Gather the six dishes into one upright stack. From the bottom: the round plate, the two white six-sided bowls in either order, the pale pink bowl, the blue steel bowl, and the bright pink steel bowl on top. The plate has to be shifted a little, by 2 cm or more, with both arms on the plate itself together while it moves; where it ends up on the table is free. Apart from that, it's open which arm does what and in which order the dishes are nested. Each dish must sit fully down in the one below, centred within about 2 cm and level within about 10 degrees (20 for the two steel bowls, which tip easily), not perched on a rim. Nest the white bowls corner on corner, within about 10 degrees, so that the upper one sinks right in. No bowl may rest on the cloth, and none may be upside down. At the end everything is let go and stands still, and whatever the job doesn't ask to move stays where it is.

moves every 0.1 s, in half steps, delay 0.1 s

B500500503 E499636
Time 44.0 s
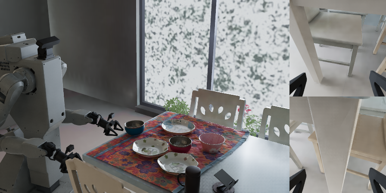C521 R406763656586536464462498407089e261753722 L455762768587533464462500408089e306754824 E500532

E500636
E500595
L502496499 E500525
hold
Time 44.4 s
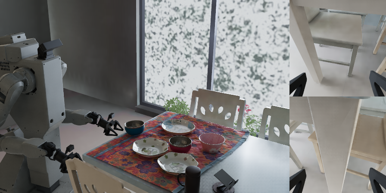C521 R406763657586536464462498407090e261753722 L455762768587533464462500408089e306754824 E500557

R500486500e500486500 L502484499e500486500
R500472500e500472500 L500470500e500472500
R500460500e500460500 L500458500e500460500
R500456500e500456500 L500456500e500456500
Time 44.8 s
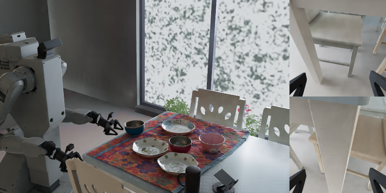C521 R406761657586536464462498407090e261751722 L455760768587533464462500408089e306752824 E500556

R500454500e500454500 L500454500e500456500
R500454500e500454500 L500454500e500456500
R500454500e500454500 L500454500e500454500
R500456500e500454500 L502454499e502454499
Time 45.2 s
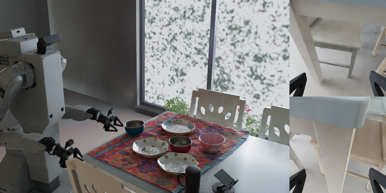C521 R406754657586536464462498407090e261744722 L455753768587533464462500408089e306745824 E500556

R500456500e500454500 L502452499e502454499
R500454500e500454500 L500452500e500456500
R500454500e500456500 L500454500e500454500
R500454500e500454500 L500454500e500454500
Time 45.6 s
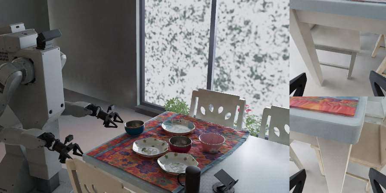C521 R406747657586536464462498407090e261737722 L455746768587533464462500408089e306738824 E500556

R500454500e500454500 L500454500e500454500
R500454500e500454500 L500454500e500454500
R500454500e500456500 L500454500e500456500
R500454500e500454500 L502452499e502456499
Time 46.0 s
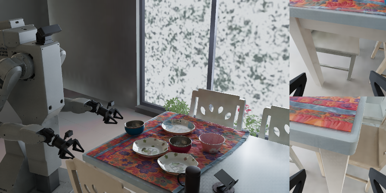C521 R406740657586536464462498407090e261730722 L455739768587533464462500408089e306731824 E500556

R500456500e500454500 L500454500e500454500
R500456500e500454500 L500454500e500454500
R500454500e500454500 L500454500e500454500
R500454500e500454500 L500454500e500456500
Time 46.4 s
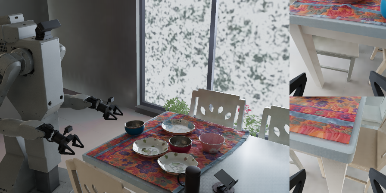C521 R406733657586536464462498407090e261723722 L455732768587533464462500408089e306724824 E500556

R500454500e500454500 L500454500e500454500
R500454500e500454500 L500454500e500454500
R500454500e500454500 L500454500e500454500
R500454500e500456500 L500454500e500456500
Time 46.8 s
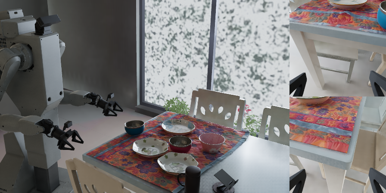C521 R406726657586536464462498407090e261716722 L455725768587533464462500408089e306717824 E500556

R500454500e500456500 L500454500e500456500
R500454500e500454500 L500454500e500454500
R500456500e500454500 L500454500e500454500
R500456500e500454500 L500454500e500454500
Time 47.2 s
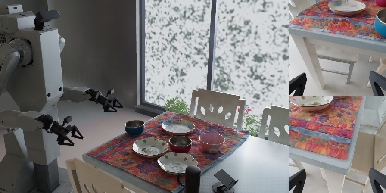C521 R406719657586536464462498407090e261709722 L455718768587533464462500408089e306710824 E500556

R500454500e500454500 L500454500e500454500
R500454500e500454500 L500454500e500454500
R500454500e500454500 L500454500e500454500
R500454500e500454500 L500456500e500456500
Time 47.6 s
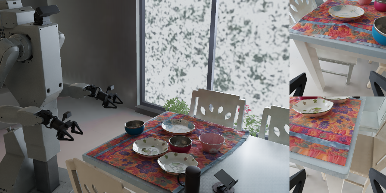C521 R406712657586536464462498407090e261702722 L455711768587533464462500408089e306703824 E500556

R500454500e500456500 L500454500e501456502
R500454500e500454500 L500454500e500456500
R500456500e500454500 L502454499e500454500
R500454500e500454500 L500454500e500454500
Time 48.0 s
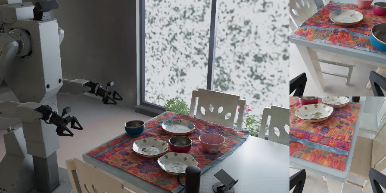C521 R406705657586536464462498407090e261695722 L455704768587533464462500408089e306696824 E500556

R500454500e500454500 L500454500e500454500
R500454500e500454500 L500456500e500454500
R500456500e500454500 L500454500e500454500
R500456500e500454500 L500454500e500454500
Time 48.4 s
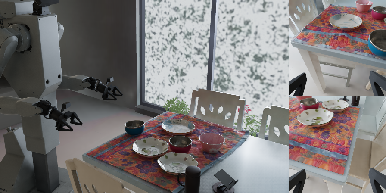C521 R406698657586536464462498407090e261688722 L455697768587533464462500408089e306689824 E500556

R500456500e500456500 L500454500e500456500
R500454500e500456500 L500454500e500456500
R500454500e500454500 L500454500e500454500
R500460500e500458500 L500460500e500458500
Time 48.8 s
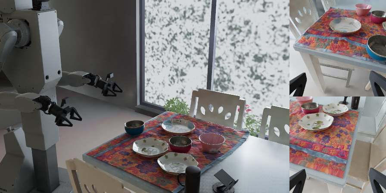C521 R406691657586536464462498407090e261681722 L455690768587533464462500408089e306682824 E500556

R500474500e500472500 L500472500e500472500
R500486500e500486500 L500486500e500486500
R500494500e500494500 L500494500e500494500
Re500498500 Le500498500
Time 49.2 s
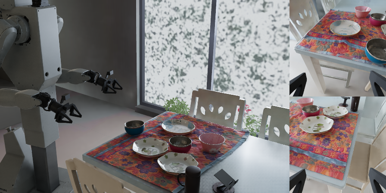C521 R406687657586536464462498407090e261677722 L455686768587533464462500408089e306678824 E500556

Re500498500 Le500498500
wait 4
B504503498
B508506495
B512508493
B515511492
B516511492
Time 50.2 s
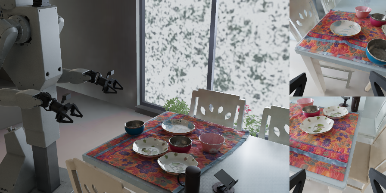C521 R407687657586536464462498407090e262677723 L457686768587533464462500408089e308678825 E500556

B517512491
B517512491
B517512492
B516512492
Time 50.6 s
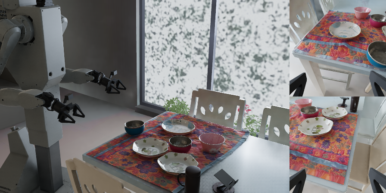C521 R410687656585536463461498408090e267677725 L462686767586533462460500408089e314678826 E500556

B516512492
B516512492
B516511491
B516511491
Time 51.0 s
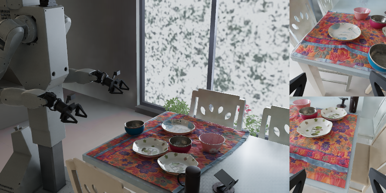C521 R413687656585536461459498409090e271677727 L467686765586533461458500409089e320678827 E500556

B516511491
B516512492
B516512492
B517512492
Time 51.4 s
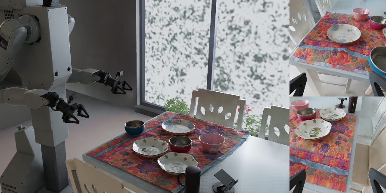C521 R416687655584536460457498410090e275677729 L472686764585533459457500410089e326678828 E500556

B517512492
B517512491
B516512491
B516512492
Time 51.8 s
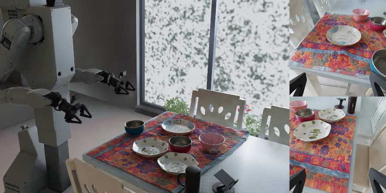C521 R419687654583536458456498410090e279677731 L477686762584533457455500411089e332678829 E500556

B516512492
B516512492
B516512491
B516512491
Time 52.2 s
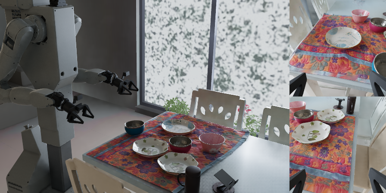C521 R422687654582536457454498411090e284677733 L481686760583533456453500411089e338678830 E500556

B516511491
B516511492
B516511492
B516512492
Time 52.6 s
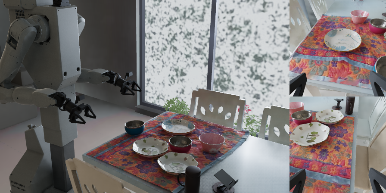C521 R425687653582536455452498412090e288677734 L486686758583533454452500412089e344678831 E500556

B516512492
B517512492
B517512492
B517512491
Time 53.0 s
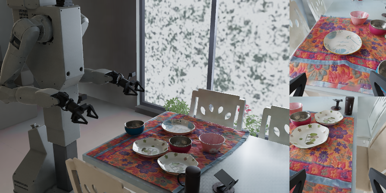C521 R428687652581536454451498413090e292677736 L491686756582533453450500413089e350678831 E500556

B516512491
B516512491
B516512491
B516512492
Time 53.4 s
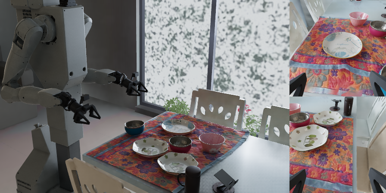C521 R431687651580536452449498414090e297677738 L496686754581533451449500414089e356678832 E500556

B516512492
B516512492
B516511492
B516511492
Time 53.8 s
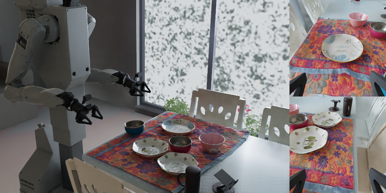C521 R434687650579536451448498415090e301677739 L501686752580533450447500415089e363678832 E500556

B516511491
B516512491
B516512491
B516512492
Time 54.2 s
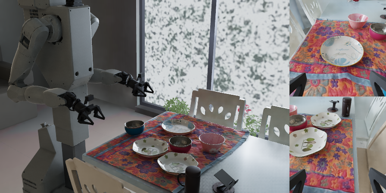C521 R436687649578536449446498416090e306677740 L505686750579533449446500416089e369678833 E500556

B516512492
B516512492
B516512491
B516512491
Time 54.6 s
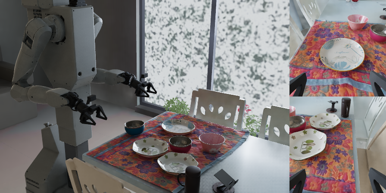C521 R439687648577536448445498417090e310677742 L510686748578533447444500417089e375678833 E500556

B516512492
B516512492
B516512492
B516512492
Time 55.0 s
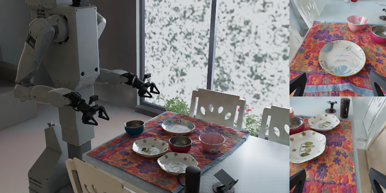C521 R442687647576536447443498418090e315677743 L515686746577533446443500418089e381678833 E500556

B516512491
B516512491
B516512491
B516512492
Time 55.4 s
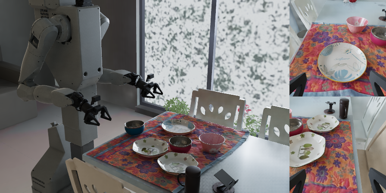C521 R445687646575536445442498419090e319677744 L519686743576533444441500419089e387678833 E500556

B516512492
B516512492
B517512492
B517512491
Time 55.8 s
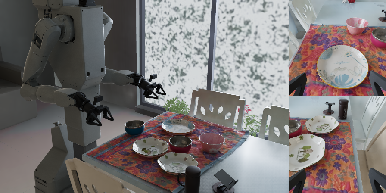C521 R448687645574536444440498420090e324677745 L524686741575533443440500420089e393678833 E500556

B516512491
B516512491
B516512491
B516512492
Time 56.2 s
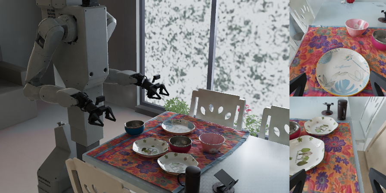C521 R450687644573536442439498421090e329677746 L528686738574533442438500421089e400678833 E500556

B512509494
B508506497
B504503499
hold
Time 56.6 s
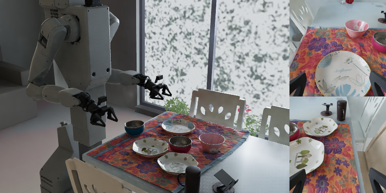C521 R453687643573536442438498422090e332677747 L532686736573533441437500422089e404678832 E500556

hold
hold
R508500506496494501500 L501500502503504497500
R517502515491488505500 L503504503506508492500
R534508529482474510500 L504510505513516487500
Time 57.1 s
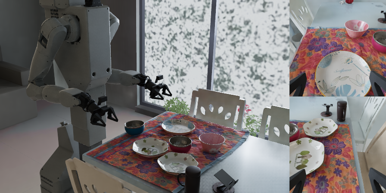C521 R453687643573536442439497421090e332677745 L532686736573533440436501423089e406678834 E500556

R546510537473464511500 L506518511519522482500
R554512541466456515493 L507524515524530475493
R557512541464454516493 L507526518527534473493
R562510545463452515492 L507528518529534472492
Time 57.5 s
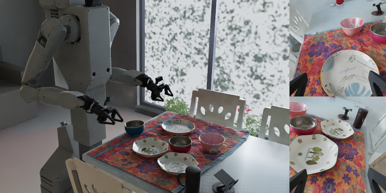C521 R463689652583533456461478411084e325676733 L533688737567531433426518435084e415676845 E500556

R561508543461452516500 L510528518530536470500
R560510542461454516494 L510528518529536472493
R561508540463452515500 L508528516529536472500
R563508539463454515494 L508528516527534470494
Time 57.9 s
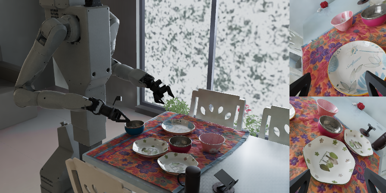C521 R476693664591534478496453412075e323676711 L535693740556532424420544459075e430670861 E500556

R562506535463454515500 L508528516527534473500
R563504536462454513494 L505528516527536473494
R559504532465456511500 L510526518529534472495
R540498514477472506500 L507516512517520483500
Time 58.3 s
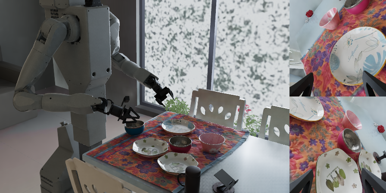C521 R488696675592540499528435429068e330675692 L536699743544537418424564488068e443663871 E500556

R539498513478474508500 L508512509515520483500
R527502511482482507500 L503506503510514490500
R537506524479474509500 L505516509517522483500
R529498510483480504500 L508508506511514488500
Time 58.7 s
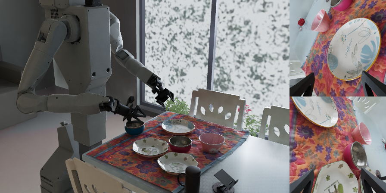C521 R495697680588546510544429445066e338674682 L536702745536541416431572505066e452659875 E500556

R539502520478474508493 L513512510516520482492
R529500510481480505493 L505508506511514488492
R539504522479474509500 L505516509517522483500
R531496513484480505500 L505508506511514488500
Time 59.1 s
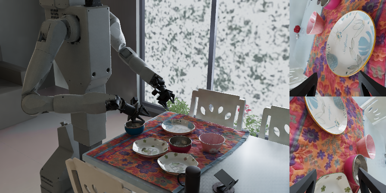C521 R500699685583552518555425463059e347674676 L537705746531545416440577520058e459655878 E500556

R542500520479474506500 L510512510516520482500
R533496512484480503500 L505506506510514490500
R541502526481474508500 L506514511516522485500
R532498518484480505500 L505508506511514488500
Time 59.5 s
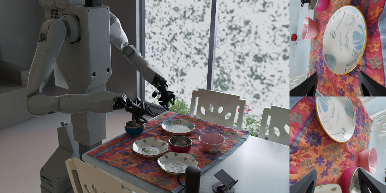C521 R506701690577559524564425482059e356673670 L538707747525550417450580533058e465651879 E500556

R544500526479474506492 L510512510516520482493
R534496516484480503492 L507506505511514488493
R544502526478472508500 L508514509516520485495
R547510529472464510500 L509514511518524480500
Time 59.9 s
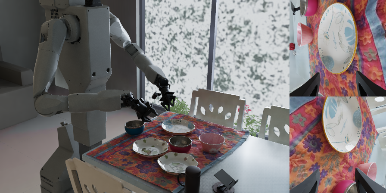C521 R512703695569566529569427502050e367672667 L539710749521555419463581546051e471648880 E500556

R551518531469458512500 L513516513519528476500
R540514514475466507496 L513510510516520482495
R522522498479474506500 L510508510514516486495
R506522492485484504500 L507504505508512491500
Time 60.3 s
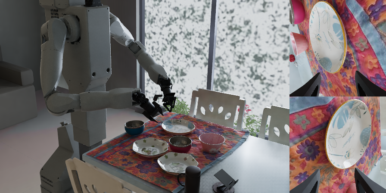C521 R519707701556576532569435533048e381670664 L540713751516562423482578559047e477644880 E500556

R498522491490490503500 L504504505506508495500
R497510497496496501500 L504500502
R499504498
R502498496
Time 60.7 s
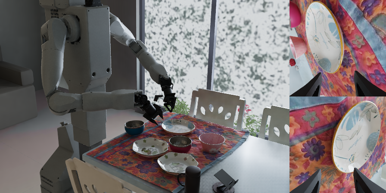C521 R519711701552579532568439540046e383668663 L541714751515564425487577563046e479643880 E500556

R501498494
R501498494
R501498494
R502498496
R500498497
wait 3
R509514505501500502491 L503512487499500498491
R519530508500500503491 L504526473500500497491
R530548512 L509540457500498500495
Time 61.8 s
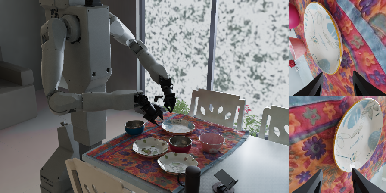C521 R519713699552580530569440540039e384669663 L541716750515565425489576564039e480644879 E500556

R536552528501498502500 L510542446
R533548528 L515534449
R528538521 L516524456
R524524517500498500491 L511518466497500500486
